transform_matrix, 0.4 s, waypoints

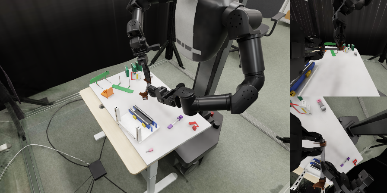R 215 -161 163, -9 39 -92, 64 73 24, 17. L 278 -82 157, 9 -92 -38, -8 37 -92, 10. Camera 788 645 964, -40 -59 -70, -83 56 0
right matrix: -0.763 0.640 -0.091 0.215 0.565 0.729 0.388 -0.161 0.314 0.244 -0.917 0.163; gripper: 0.017
left matrix: -0.993 -0.084 0.085 0.278 -0.111 0.373 -0.921 -0.082 0.046 -0.924 -0.380 0.157; gripper: 0.010

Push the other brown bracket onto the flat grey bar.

right matrix: -0.765 0.636 -0.097 0.218 0.563 0.735 0.379 -0.175 0.313 0.235 -0.920 0.188
left matrix: -0.993 -0.084 0.084 0.277 -0.110 0.373 -0.921 -0.084 0.046 -0.924 -0.380 0.157; gripper: 0.000
